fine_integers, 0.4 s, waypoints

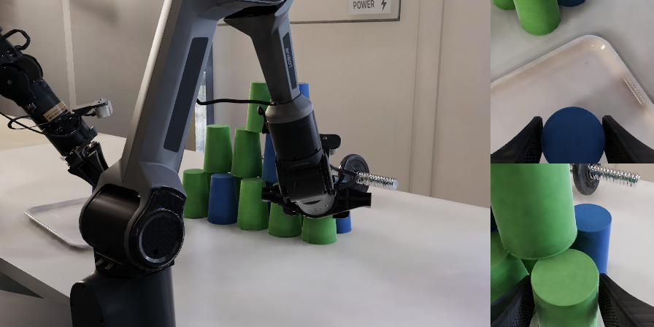R 429 -214 60, 78 45 -44, 50 -87 0, 49. L 230 100 83, 45 -34 -82, -60 -80 0, 45. Camera -298 -728 321, 71 67 -21, 68 -73 0
42879,-21358,6001,-23709,-6278,-14867,4909,23003,9999,8252,26849,-9043,8371,4533

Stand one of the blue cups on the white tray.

42872,-21353,6003,-23696,-6271,-14886,4472,23000,10134,9527,26900,-9066,8290,6033
